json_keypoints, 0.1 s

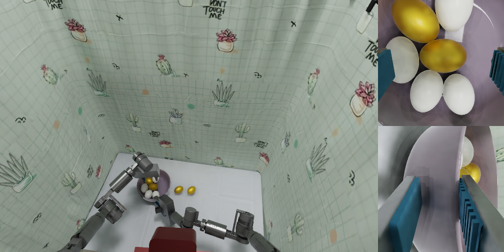R 428 171 61, 60 65 -46, 48 17 86, 25. L 535 224 113, 14 -5 -99, 10 -99 6, 69. Camera -63 -39 1223, 69 3 -72, 6 -100 1
{"right": {"points": [355.8, 93.1, 117.1, 417.4, 167.1, 42.0, 438.9, 174.9, 80.8]}, "left": {"points": [518.3, 229.6, 231.4, 539.7, 179.6, 115.6, 531.2, 267.6, 110.0]}}

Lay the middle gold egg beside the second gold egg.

{"right": {"points": [355.7, 93.1, 116.8, 418.7, 167.6, 44.1, 437.7, 174.4, 78.5]}, "left": {"points": [513.0, 222.0, 219.6, 535.7, 173.4, 103.4, 525.8, 261.5, 98.5]}}
